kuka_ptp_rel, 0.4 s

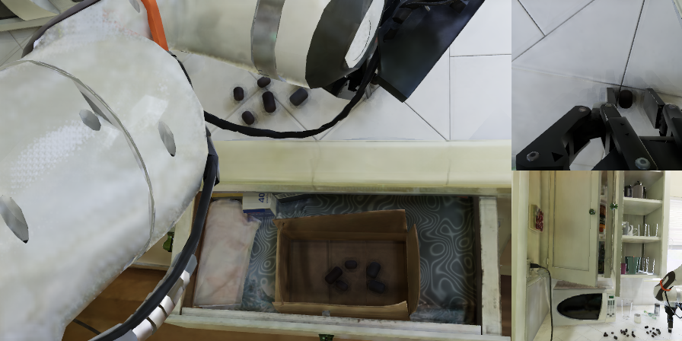R joints -19 29 -21 -105 14 133 -75, 507 -399 21, -1 0 -100, -47 88 0, 34. Camera 174 -311 711, 38 11 -92, -35 -90 -26

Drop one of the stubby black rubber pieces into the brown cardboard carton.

PTP_REL {A1 -0.05, A2 0.03, A3 0.02, A4 0.01, A5 0.00, A6 0.02, A7 -0.03}
GRIP(33.3)
